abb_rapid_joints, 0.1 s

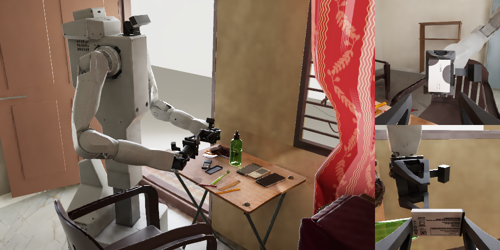R joints -23 -48 60 92 60 38 -39, 468 -28 176, 11 97 20, -1 -20 98, 53. L joints 6 21 -20 -81 37 -11 83, 480 47 167, -7 -96 26, -100 8 2, 51. Camera 1027 -1642 889, -33 88 -34, 94 35 0
T_ROB_R: MoveAbsJ [-22.8,-47.5,60.2,91.9,60.5,38.1,-39.3], vmax, fine, tool0;
T_ROB_R: g_MoveTo 53.0;
T_ROB_L: MoveAbsJ [6.5,21.0,-19.9,-80.9,37.1,-10.8,82.9], vmax, fine, tool0;
T_ROB_L: g_MoveTo 51.1;

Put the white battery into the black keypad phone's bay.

T_ROB_R: MoveAbsJ [-23.2,-46.8,60.0,91.0,61.4,38.3,-41.7], vmax, fine, tool0;
T_ROB_R: g_MoveTo 47.8;
T_ROB_L: MoveAbsJ [7.0,21.3,-21.0,-81.0,37.4,-10.9,82.3], vmax, fine, tool0;
T_ROB_L: g_MoveTo 51.3;
